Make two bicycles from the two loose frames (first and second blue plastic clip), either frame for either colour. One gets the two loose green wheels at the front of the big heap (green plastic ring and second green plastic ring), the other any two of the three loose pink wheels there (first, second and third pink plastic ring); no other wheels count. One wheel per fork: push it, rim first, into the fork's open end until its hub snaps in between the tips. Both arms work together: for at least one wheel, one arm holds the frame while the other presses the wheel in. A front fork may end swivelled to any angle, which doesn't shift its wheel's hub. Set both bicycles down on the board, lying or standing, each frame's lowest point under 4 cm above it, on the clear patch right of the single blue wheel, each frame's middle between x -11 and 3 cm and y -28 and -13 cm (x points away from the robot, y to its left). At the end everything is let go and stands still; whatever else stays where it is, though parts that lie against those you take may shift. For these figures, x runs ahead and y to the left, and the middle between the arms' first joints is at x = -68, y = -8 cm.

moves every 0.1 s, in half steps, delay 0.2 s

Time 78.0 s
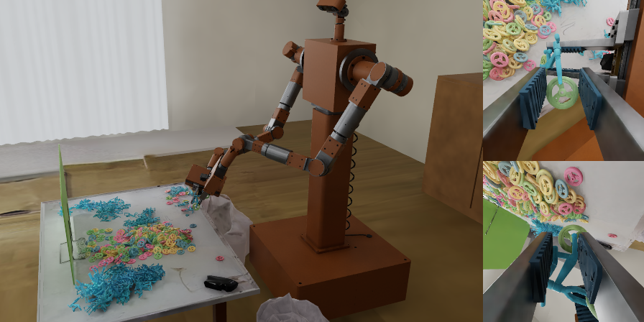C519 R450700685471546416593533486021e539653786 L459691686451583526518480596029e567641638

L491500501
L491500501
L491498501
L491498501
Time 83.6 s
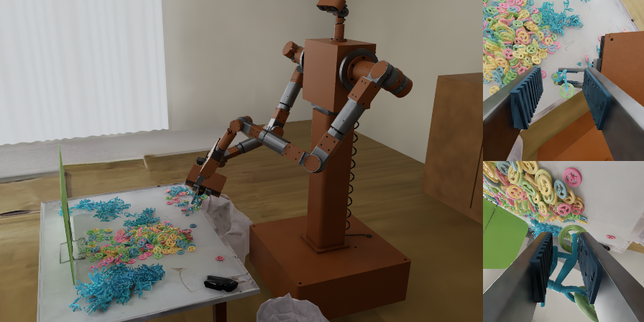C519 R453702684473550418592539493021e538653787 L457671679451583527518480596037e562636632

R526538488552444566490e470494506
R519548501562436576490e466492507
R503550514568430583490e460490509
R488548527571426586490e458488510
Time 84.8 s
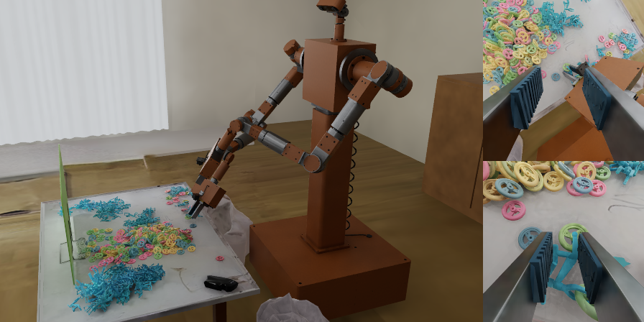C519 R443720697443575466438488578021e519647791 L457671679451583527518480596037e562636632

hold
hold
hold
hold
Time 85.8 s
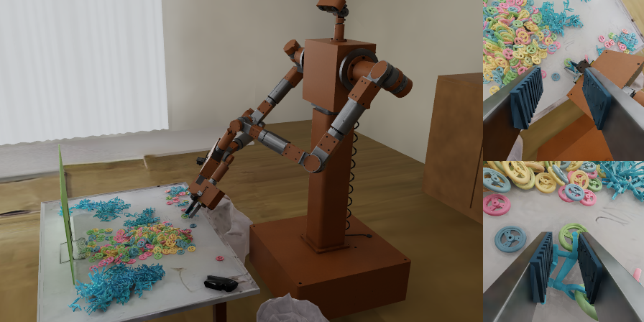C519 R441721698440573467437482576021e518646791 L457671679451583527518480596037e562636632

R500508500
R500508500
R500508500
R500510500
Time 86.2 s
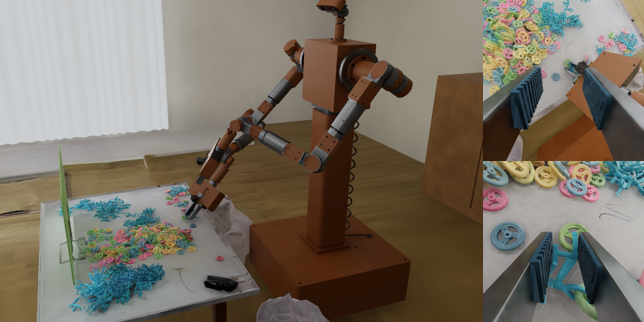C519 R441722698440573467437482576021e518646791 L457671679451583527518480596037e562636632

R500510500
R500508500
R502504501
hold
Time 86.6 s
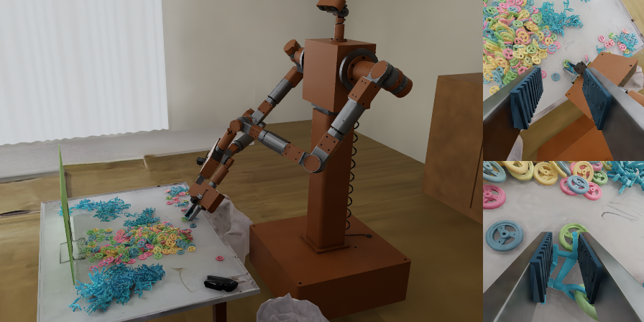C519 R440724698440573467437482575021e518646790 L457671679451583527518480596037e562636632

hold
hold
hold
R500500500500500500514
R500500500500500500508
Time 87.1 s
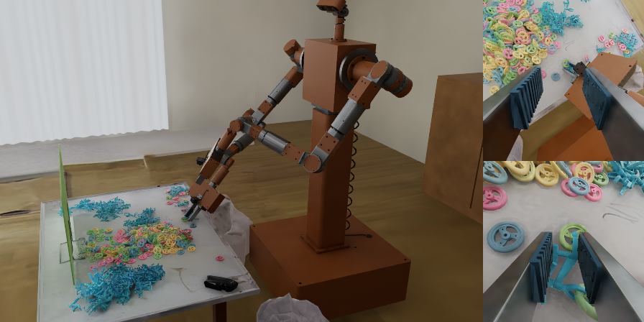C519 R440724697440573467437482575021e518646790 L457671679451583527518480596037e562636632

hold
hold
hold
hold
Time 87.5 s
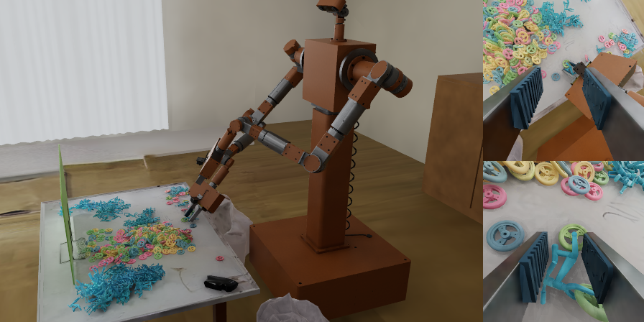C519 R441724698440573467437482575029e518646790 L457671679451583527518480596037e562636632

hold
R500490500
R500478500
R500472500
R498472499
R498472499
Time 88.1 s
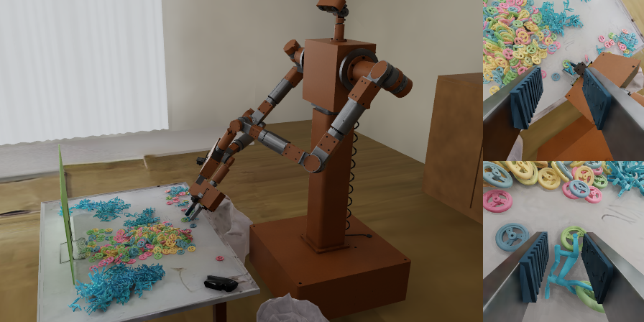C519 R441720697440573467437482575029e518646791 L457671679451583527518480596037e562636632

R500472500
R500478500
R498478499500500500531
R498474499500500500531
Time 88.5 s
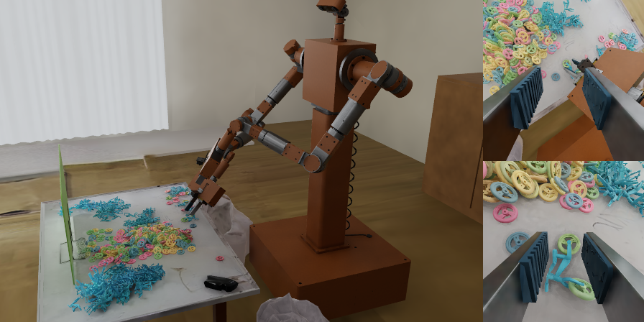C519 R441716697440573467437482575029e517646793 L457671679451583527518480596037e562636632

R500470500500500500521
R500474500500500500509
R498486499
hold
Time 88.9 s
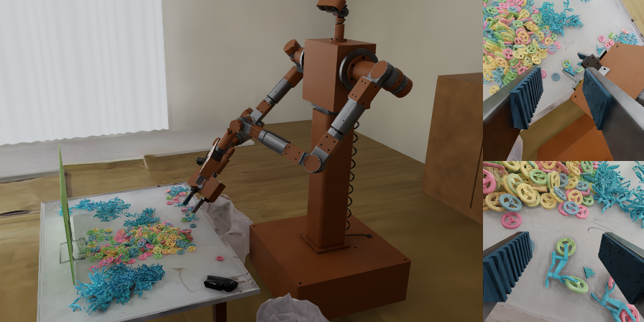C519 R441710697440573467437482575059e516646794 L457671679451583527518480596037e562636632

hold
hold
hold
hold
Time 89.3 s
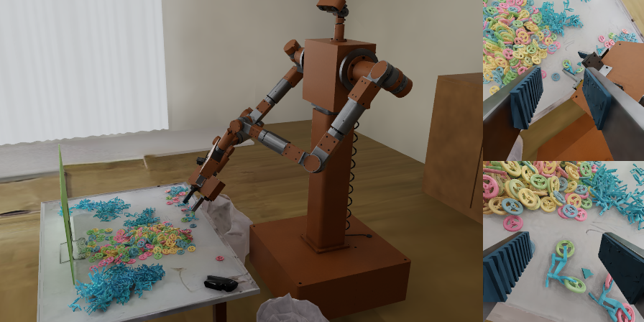C519 R441710697440573467437482575059e516646794 L457671679451583527518480596037e562636632

hold
hold
hold
hold
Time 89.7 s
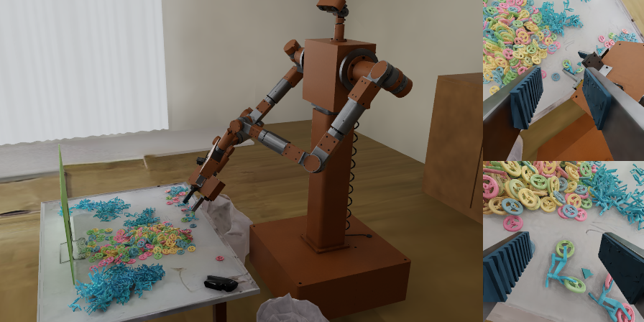C519 R441710697440573467437482575059e516646794 L457671679451583527518480596037e562636632

hold
hold
hold
hold
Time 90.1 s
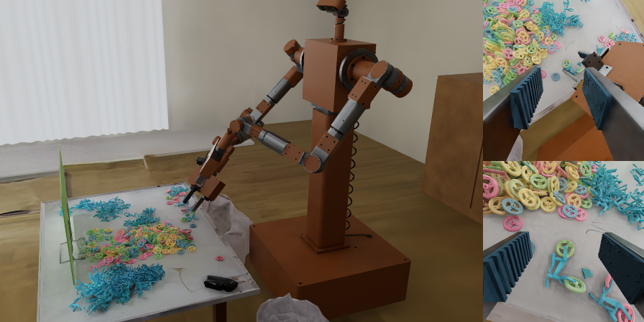C519 R441710697440573467437482575059e516646794 L457671679451583527518480596037e562636632

done
